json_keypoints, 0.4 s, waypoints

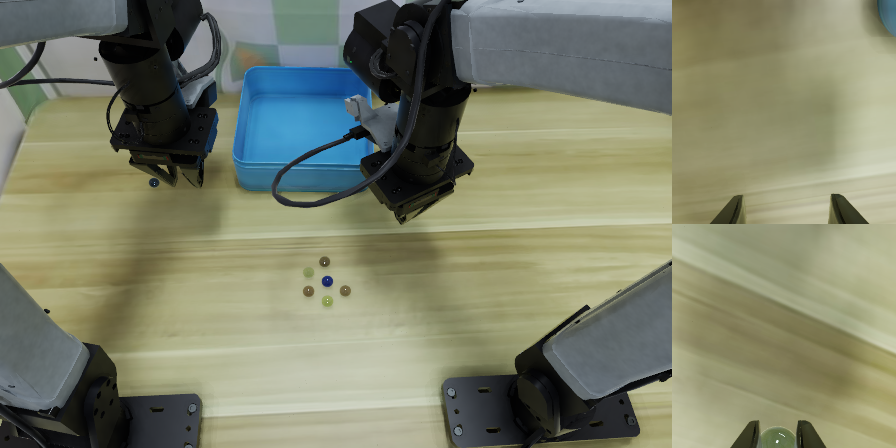R 215 -105 85, -1 -1 -100, 43 -90 0, 13. L 283 160 77, -1 -1 -100, -15 -99 1, 29. Camera -87 6 548, 53 -5 -85, -6 -100 2
{"right": {"points": [215.5, -104.4, 205.5, 207.5, -90.5, 85.4, 221.8, -120.3, 85.6]}, "left": {"points": [284.8, 160.9, 197.5, 279.3, 135.8, 77.7, 286.9, 184.6, 77.3]}}

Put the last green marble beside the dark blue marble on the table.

{"right": {"points": [179.7, -33.2, 192.2, 171.0, -22.0, 72.1, 185.1, -46.9, 72.2]}, "left": {"points": [333.4, 222.1, 186.3, 330.9, 196.4, 66.4, 331.5, 246.6, 66.2]}}
